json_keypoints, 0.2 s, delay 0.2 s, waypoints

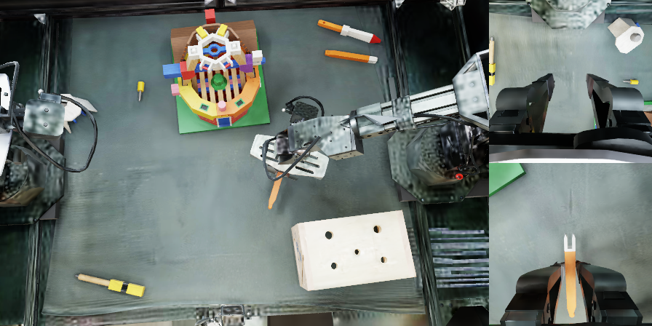R -16 -120 53, -1 3 -100, -38 -93 -3, 12. L 4 326 273, 1 0 -100, 100 1 1, 36. Camera -191 -26 901, 23 -2 -97, -5 -100 0
{"right": {"points": [-14.4, -123.8, 172.9, -9.9, -105.1, 53.3, -22.0, -134.6, 52.5]}, "left": {"points": [3.4, 326.4, 393.3, 32.5, 326.8, 273.5, -24.0, 326.2, 273.1]}}

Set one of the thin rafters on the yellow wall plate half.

{"right": {"points": [-16.6, -150.3, 170.2, -21.1, -106.8, 58.0, -25.2, -125.7, 52.7]}, "left": {"points": [3.1, 326.6, 393.5, 32.7, 327.0, 273.7, -25.0, 326.0, 273.3]}}
